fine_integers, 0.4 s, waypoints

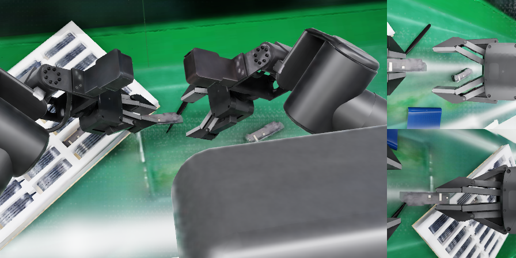R 365 32 91, -2 64 -76, 100 2 0, 62. L 370 111 102, 2 -70 -72, -100 -3 1, 18. Camera 45 66 881, 35 -4 -94, -11 -99 0
36527,3156,9072,-17942,-18289,-6513,6183,37030,11119,10185,17984,-17409,7274,1848

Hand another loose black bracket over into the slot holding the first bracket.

35934,-7935,7478,-16152,-20965,-4802,6166,37389,20793,10072,23151,-13863,7586,0
